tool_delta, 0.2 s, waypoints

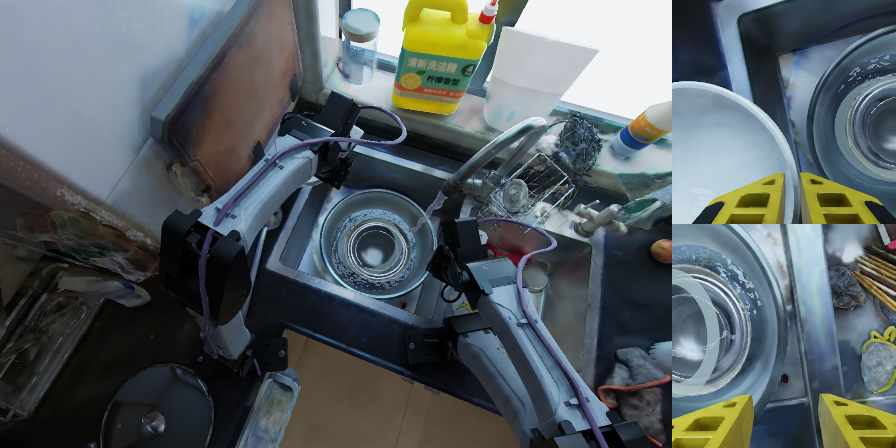R 245 730 185, 12 94 32, 88 6 -48, 33. L -21 636 384, 6 93 37, 84 15 -52, 7. Camera 969, -1 93 37, 100 1 0

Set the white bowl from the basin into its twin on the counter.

R493475530499503514487 L501469514496500500493
